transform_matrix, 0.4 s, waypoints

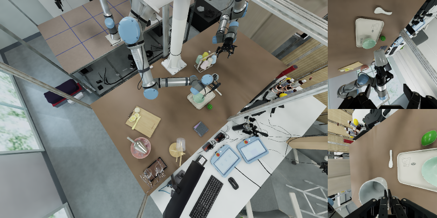R 543 -18 285, -4 67 -74, -5 -75 -66, 7. L 465 144 409, 48 -80 -34, 85 34 40, 88. Camera 701 -768 1222, -23 19 -95, 64 77 0
right matrix: 0.998 -0.046 -0.042 0.543 -0.007 -0.746 0.666 -0.018 -0.062 -0.664 -0.745 0.285; gripper: 0.007
left matrix: 0.203 0.851 0.484 0.465 0.485 0.342 -0.805 0.144 -0.851 0.398 -0.343 0.409; gripper: 0.088

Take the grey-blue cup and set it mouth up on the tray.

right matrix: 1.000 -0.022 -0.006 0.570 -0.020 -0.985 0.169 -0.026 -0.009 -0.169 -0.986 0.160; gripper: 0.000
left matrix: 0.202 0.851 0.484 0.445 0.487 0.341 -0.804 0.177 -0.850 0.398 -0.346 0.442
